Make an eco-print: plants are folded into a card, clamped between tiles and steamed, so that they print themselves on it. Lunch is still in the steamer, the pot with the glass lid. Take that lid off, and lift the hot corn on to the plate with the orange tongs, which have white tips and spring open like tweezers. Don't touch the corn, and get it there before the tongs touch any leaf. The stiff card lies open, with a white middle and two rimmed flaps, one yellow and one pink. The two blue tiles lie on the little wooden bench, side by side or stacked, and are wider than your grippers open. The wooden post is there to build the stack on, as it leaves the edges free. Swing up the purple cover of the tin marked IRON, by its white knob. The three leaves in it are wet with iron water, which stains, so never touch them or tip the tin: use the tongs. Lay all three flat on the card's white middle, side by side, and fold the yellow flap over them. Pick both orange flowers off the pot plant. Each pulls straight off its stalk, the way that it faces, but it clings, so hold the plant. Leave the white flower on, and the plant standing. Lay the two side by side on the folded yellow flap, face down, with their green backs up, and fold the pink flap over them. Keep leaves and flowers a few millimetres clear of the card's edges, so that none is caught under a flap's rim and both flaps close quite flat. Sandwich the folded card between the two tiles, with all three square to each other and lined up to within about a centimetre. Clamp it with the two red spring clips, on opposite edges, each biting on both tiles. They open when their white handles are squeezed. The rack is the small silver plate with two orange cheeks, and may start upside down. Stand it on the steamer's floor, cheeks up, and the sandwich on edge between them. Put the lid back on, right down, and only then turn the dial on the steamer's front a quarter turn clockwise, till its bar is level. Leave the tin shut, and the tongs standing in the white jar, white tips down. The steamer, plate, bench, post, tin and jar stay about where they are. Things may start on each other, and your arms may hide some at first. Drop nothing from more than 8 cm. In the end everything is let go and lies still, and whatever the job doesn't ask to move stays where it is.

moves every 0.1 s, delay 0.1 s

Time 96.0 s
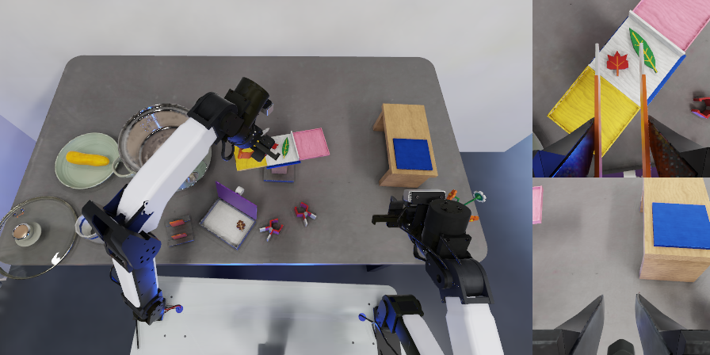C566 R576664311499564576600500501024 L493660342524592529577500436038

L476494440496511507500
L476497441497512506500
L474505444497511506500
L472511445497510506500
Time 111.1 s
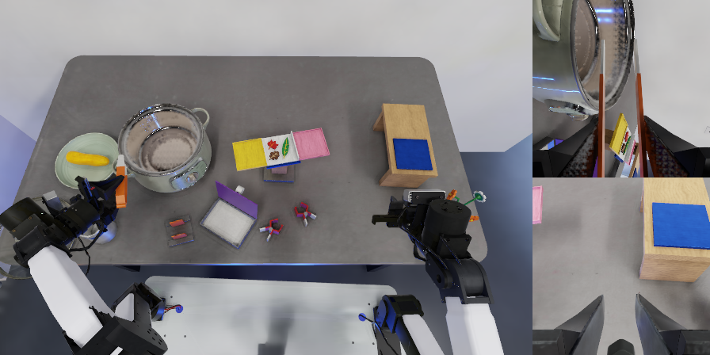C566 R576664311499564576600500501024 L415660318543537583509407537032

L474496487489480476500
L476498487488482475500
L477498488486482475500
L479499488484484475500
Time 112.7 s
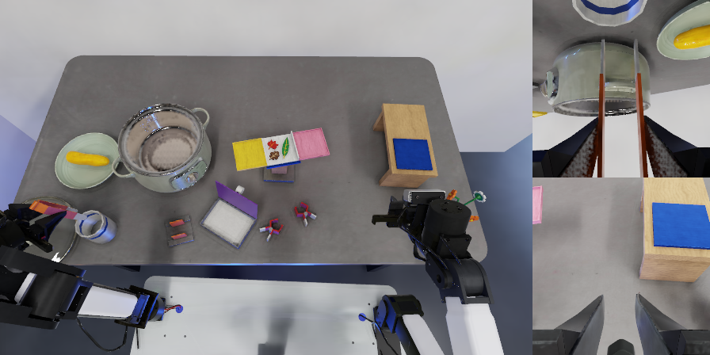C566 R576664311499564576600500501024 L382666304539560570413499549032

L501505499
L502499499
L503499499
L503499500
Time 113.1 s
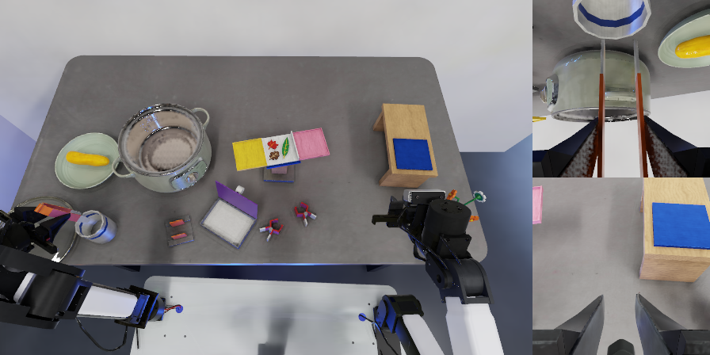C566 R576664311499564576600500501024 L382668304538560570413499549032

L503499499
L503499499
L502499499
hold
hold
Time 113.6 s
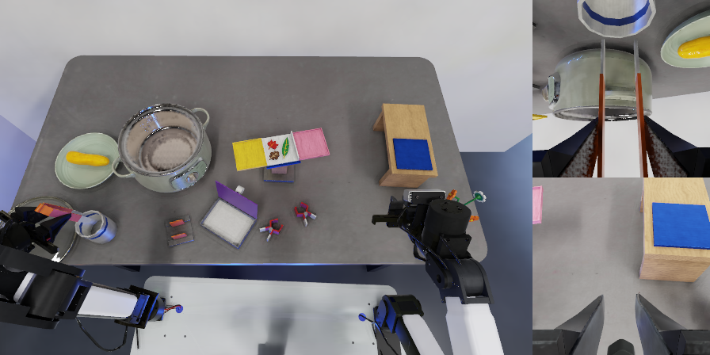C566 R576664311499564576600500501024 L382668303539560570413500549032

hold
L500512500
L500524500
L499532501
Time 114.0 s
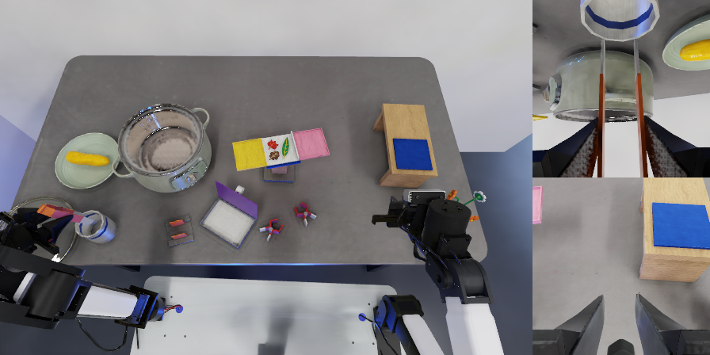C566 R576664311499564576600500501024 L383670303540560569413501549032

L497533501
L497532501
L497531501
L498525501
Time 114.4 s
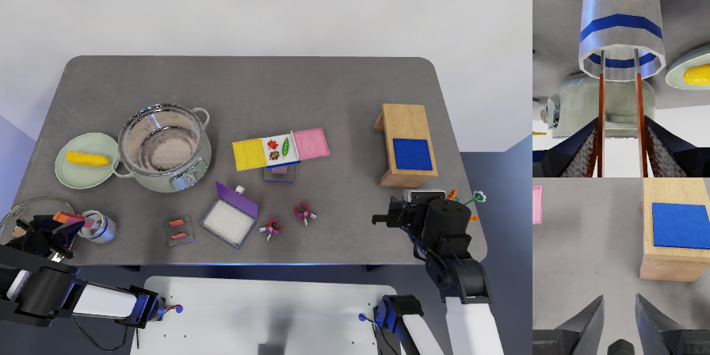C566 R576664311499564576600500501024 L383684303540560569413502549032

L498519502
L498510502501500501522
L499504501501500501522
L499501501501500501511
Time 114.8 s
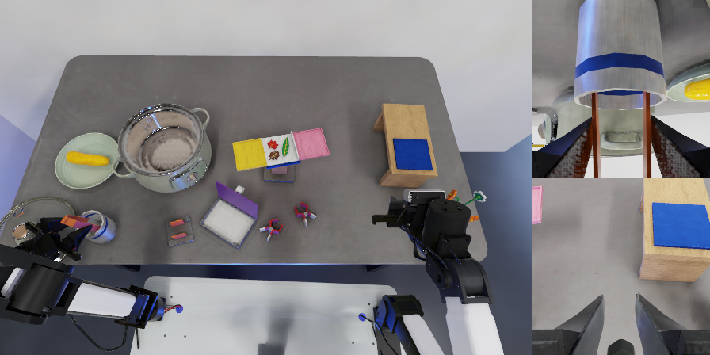C566 R576664311499564576600500501024 L383689303540560569413501549052

hold
hold
hold
hold
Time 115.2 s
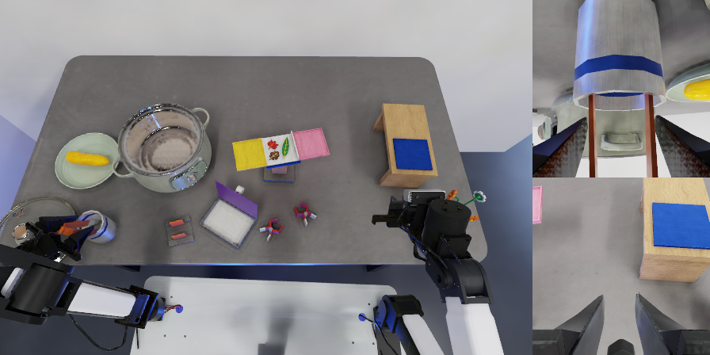C566 R576664311499564576600500501024 L383689303539560570413500549053

hold
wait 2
L497493494
L494486488
L494483484
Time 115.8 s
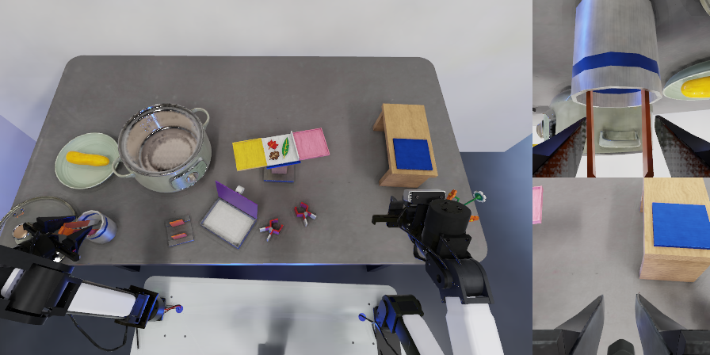C566 R576664311499564576600500501024 L381686302538559571412499548053

L496484484
L496484484
L496484483
L498480481499503502488
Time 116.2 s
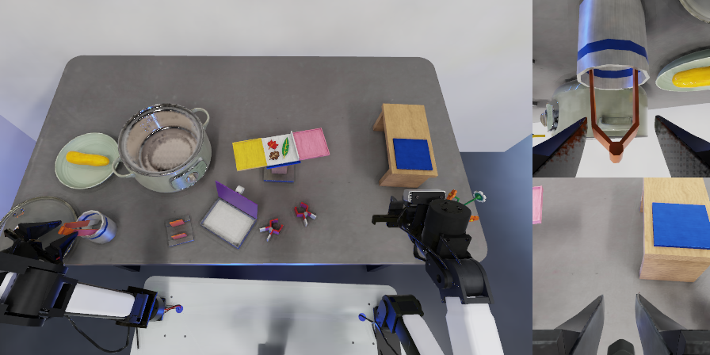C566 R576664311499564576600500501024 L377680296538559571412499547053

L501476480499504504488
L517481491501507514494
L532487502503510522500
L538492509505513528500
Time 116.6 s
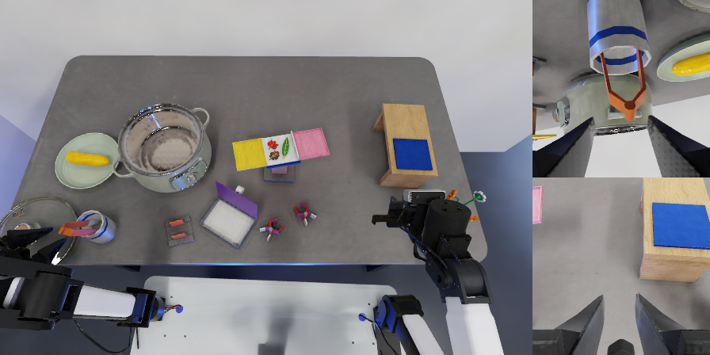C566 R576664311499564576600500501024 L381673292534563570415488552042

L536495512505515530500
L535495514506517529500
L534495514507519528500
L534495513506522525500
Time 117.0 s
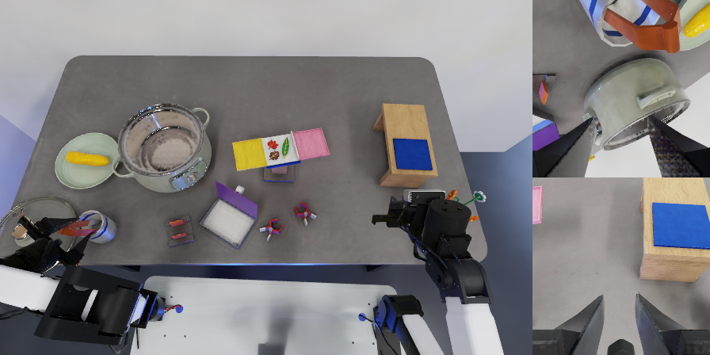C566 R576664311499564576600500501024 L396670296524568570438456565042

L533494513506524523500
L531495511504526521500
L529495510503528520500
L527495510502529518500
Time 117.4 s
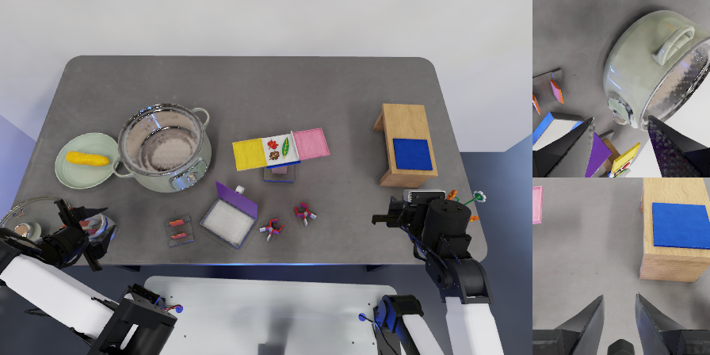C566 R576664311499564576600500501024 L411668300528569567475438574042

L525494510501530517500
L524494509501530516500
L523494508500530515500
L522493508499531514500
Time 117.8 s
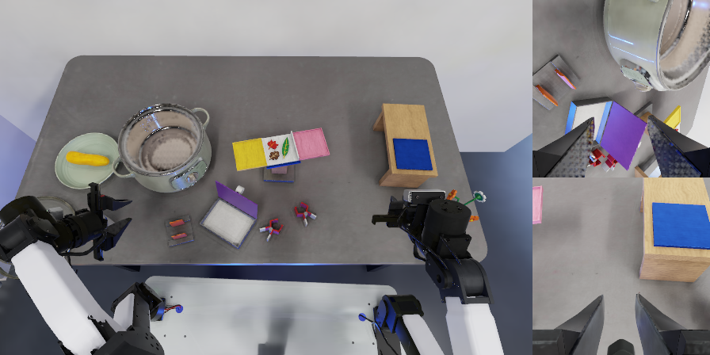C566 R576664311499564576600500501024 L424665304541575552522436574042

L521493507499531514500
L522494507499531514500
L522495507499531513500
L522496508500531513500
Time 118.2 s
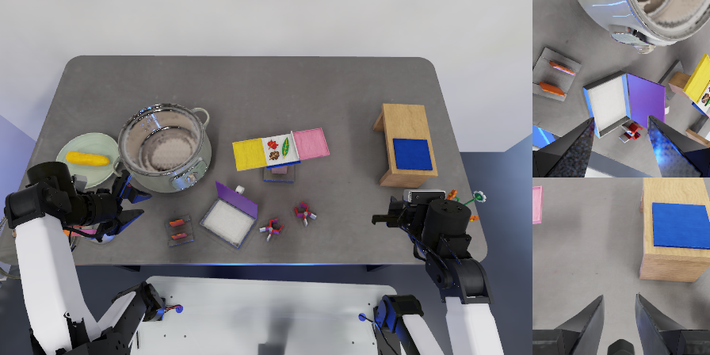C566 R576664311499564576600500501024 L434662307547582532559444558042

L523496508500531513500
L525496509501531514500
L526497509502531514500
L527498511503531514500
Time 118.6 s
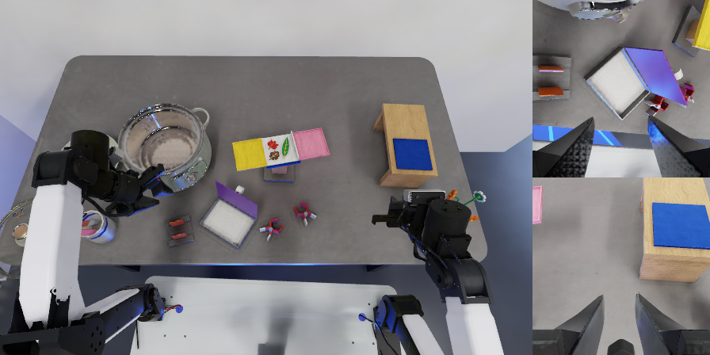C566 R576664311499564576600500501024 L445661310543590513585455528042

L528498512503531514500
L532500514503530514500
L535501515504530515500
L539503518505529516500
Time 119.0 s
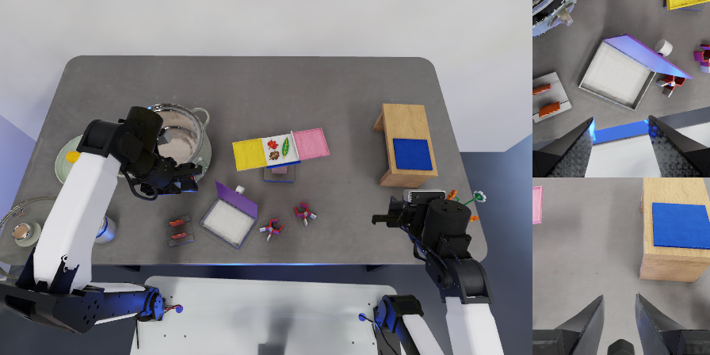C566 R576664311499564576600500501024 L457661313532595501595468495042

L541504520507528517500
L539506519507524516500
L535506518507521515500
L527509516507516512500
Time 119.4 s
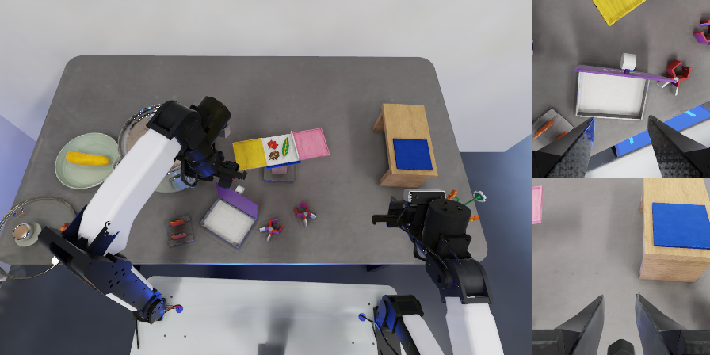C566 R576664311499564576600500501024 L476663320511599501590490457042

L521513513506512509500
L511519511505506505500
L505524509503502502500
L502515507
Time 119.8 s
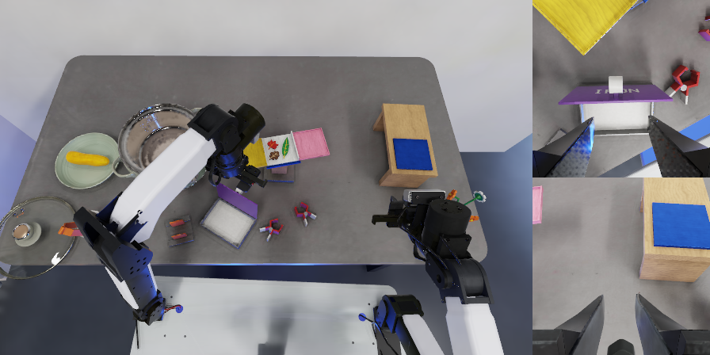C566 R576664311499564576600500501024 L481671322503600503585499448042

L502504506503500499500
L501499505
L500499504
L500499504
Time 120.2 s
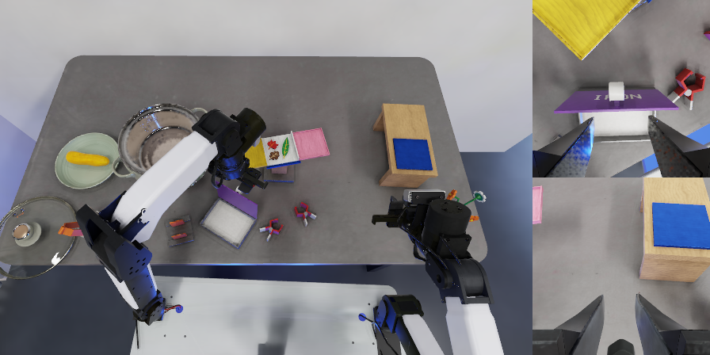C566 R576664311499564576600500501024 L482672322504600504585499448042

L500499504
L500499503
L500499502
hold
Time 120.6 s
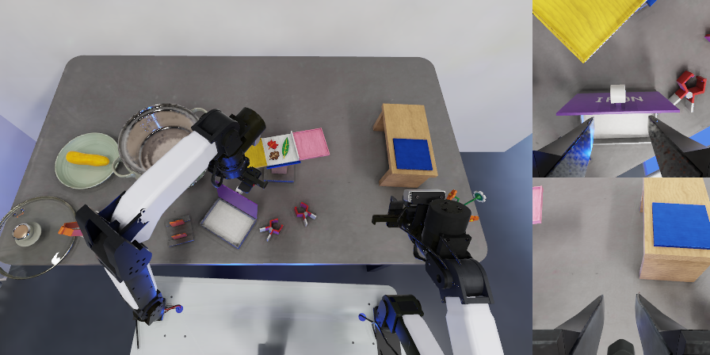C566 R576664311499564576600500501024 L482672323504600505585499448042

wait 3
L501512501
L501524502
L502530502
L503529504
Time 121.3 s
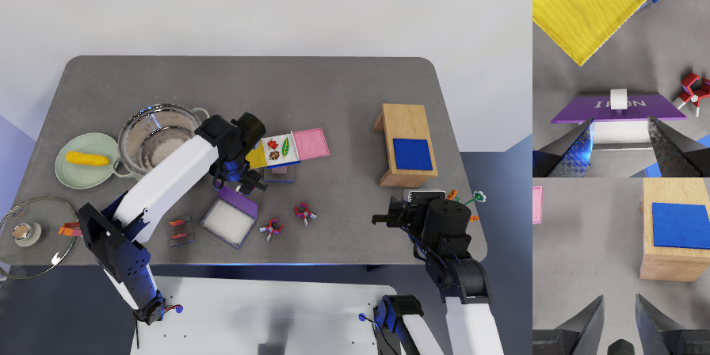C566 R576664311499564576600500501024 L482678323504600505585499448042

L503523504
L502519503
L501517502
L501516501
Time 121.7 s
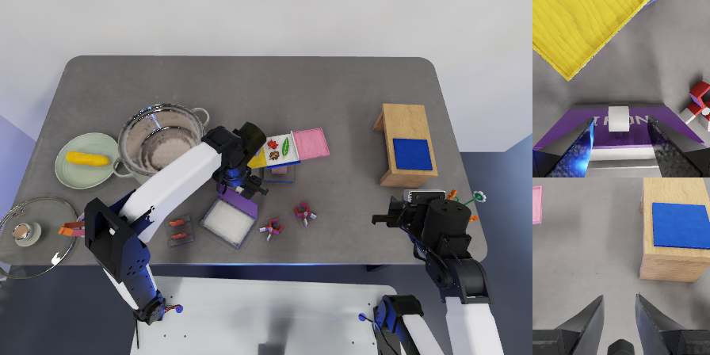C566 R576664311499564576600500501024 L482686324504600506585499448042

L501510501500500500460
L501505501500501501460
L500502500500501501473
L500502499499500500485
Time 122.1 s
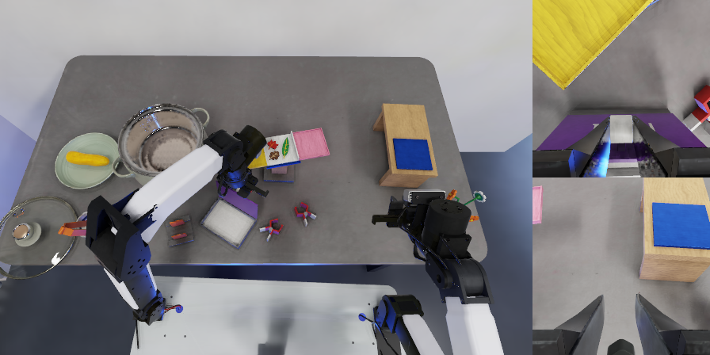C566 R576664311499564576600500501024 L482689325504600506585500448016

L500502499499500500484
L500502499499500500484
L500502499
L500502499
hold
L500501498
L500501498
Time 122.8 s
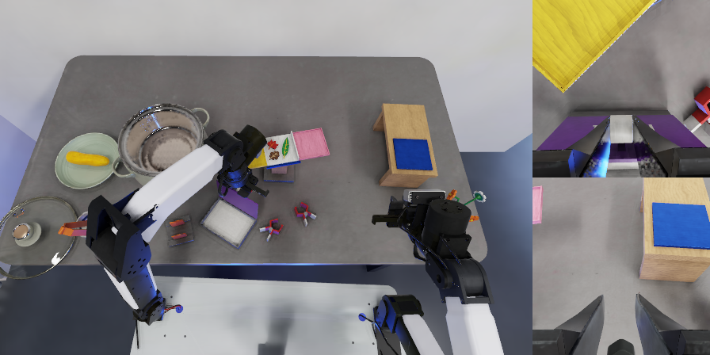C566 R576664311499564576600500501024 L483689325505600507585500447016

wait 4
L496499493
L493498488
L488499480
L486501476
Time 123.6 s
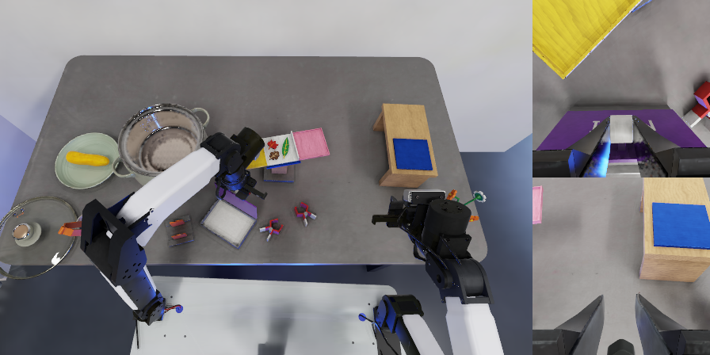C566 R576664311499564576600500501024 L481688322505600507585500447016

L485505474
L485508475
L487512479
L491514484
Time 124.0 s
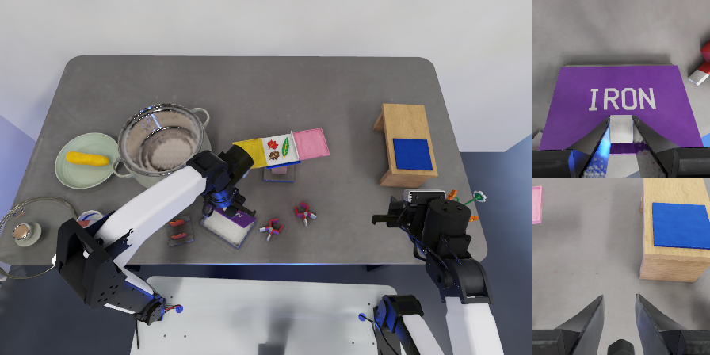C566 R576664311499564576600500501024 L473691310502600502585500447016

L495514489504500498490
L495515490504500498490
L496517492504500498490
L497517494504500498490
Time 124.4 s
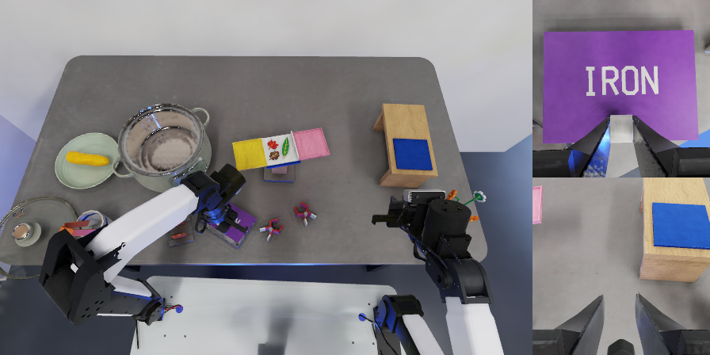C566 R576664311499564576600500501024 L469698304502600503585499447016

L499514497503500498490
L500512499503500498490
L501505501503500499526
L502499503503500499526
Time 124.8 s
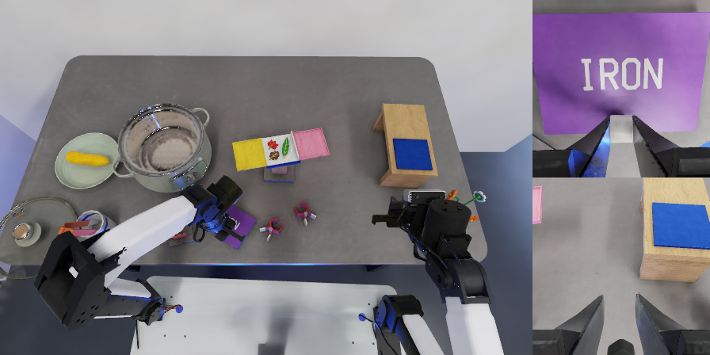C566 R576664311499564576600500501024 L468705301503600504585500447018

L502498503502500499521
L502497505
L502497505
L502497504
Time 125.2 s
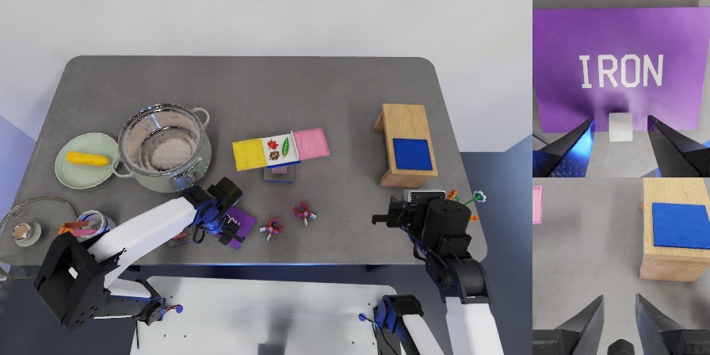C566 R576664311499564576600500501024 L467705300503600503584500446041

L502497504
L501498503
L501499502
hold
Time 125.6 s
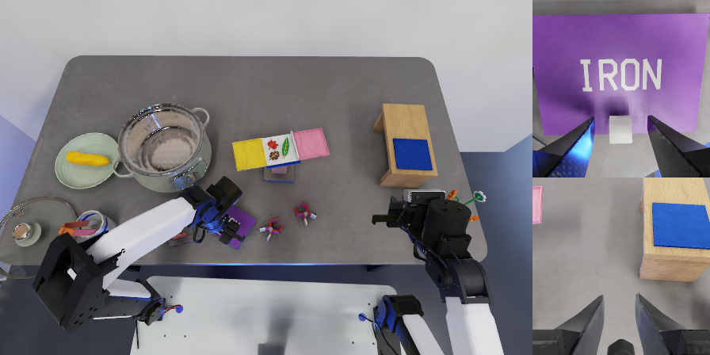C566 R576664311499564576600500501024 L468705301504600505584499446041

hold
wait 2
L500491499
L499482499
L498478498
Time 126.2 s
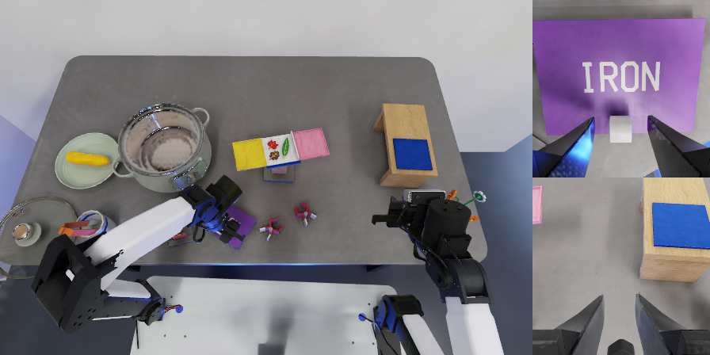C566 R576664311499564576600500501024 L468702302504600506584500446041

L497479496
L497473497501500500460
L498466498504500500460
L501476507513501496473
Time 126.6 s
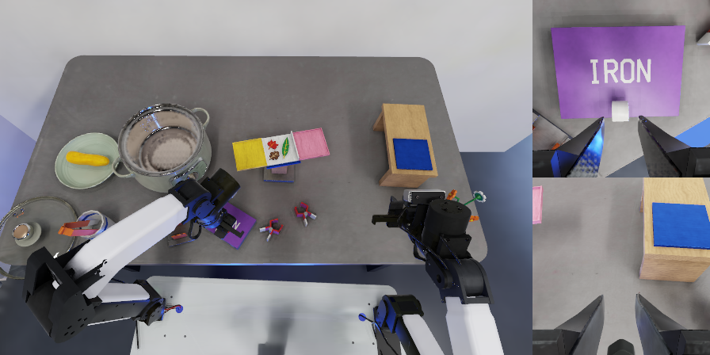C566 R576664311499564576600500501024 L468692302506599509584500446016

L503490513520502494494
L507497521526501491500
L510498526530500489500
L511498528531499487500
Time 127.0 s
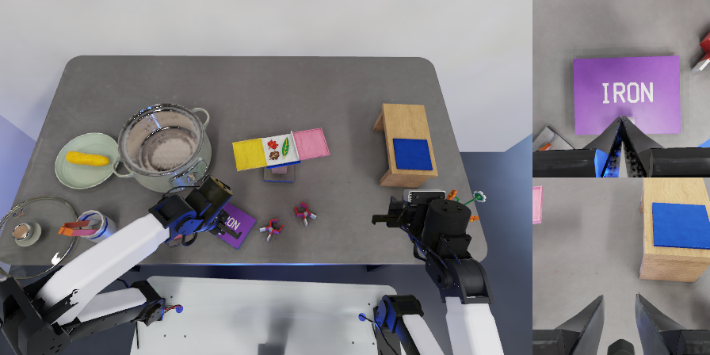C566 R576664311499564576600500501024 L469688306515593534584506446000

L512496528531498487500
L513494529531497486500
L512493529530496485500
L512492528530494483500
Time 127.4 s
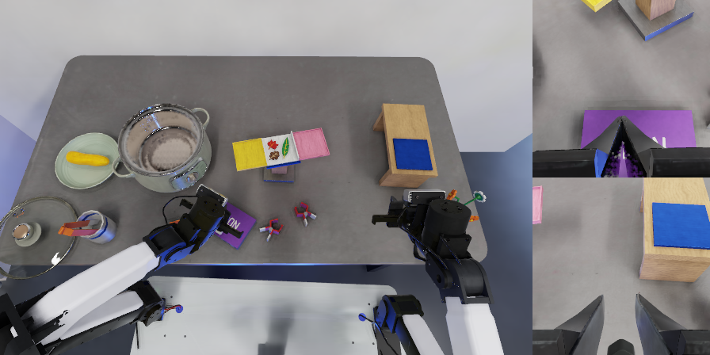C566 R576664311499564576600500501024 L473689316529568568588510453000

L512490527530493482500
L511488525527493483500
L509486523524493484500
L509487522519494486500
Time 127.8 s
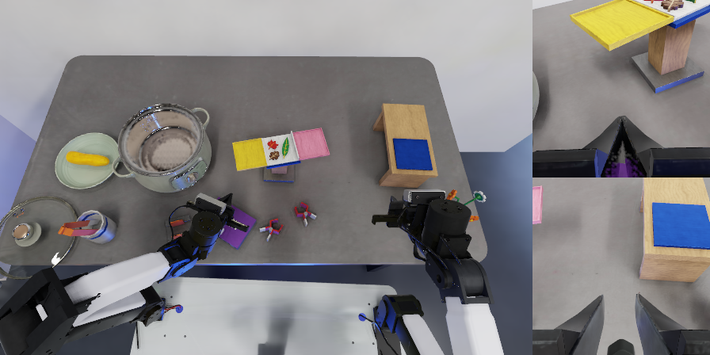C566 R576664311499564576600500501024 L477690324532538587593506463000

L508489521515496488500
L507493522510498492500
L507497524505499496500
L506498515
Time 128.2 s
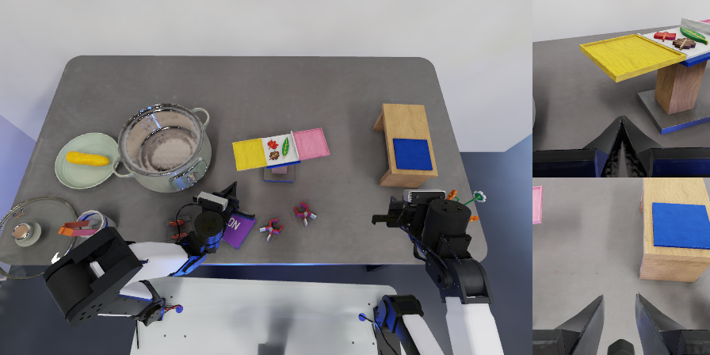C566 R576664311499564576600500501024 L479688332531524592595500468000

L503500504
hold
hold
L505500508
